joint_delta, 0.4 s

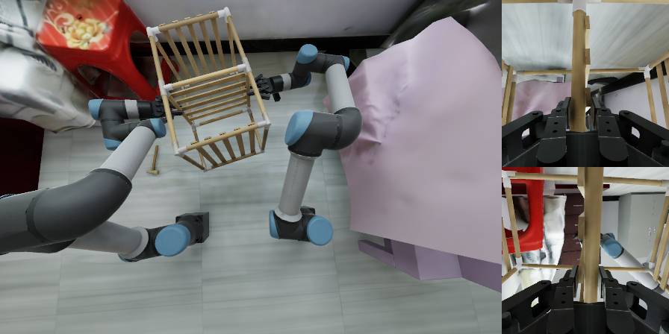R joints -190 -35 55 -9 -24 -7, 651 -47 352, -24 97 8, -97 -24 5, 23. L joints -172 -68 112 -143 -154 -104, 565 288 352, 19 -88 -43, 97 24 -7, 23. Camera 168 1 1104, 15 -4 -99, -6 -100 3

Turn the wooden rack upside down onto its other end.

R504481511496523769477 L512523380873474528478
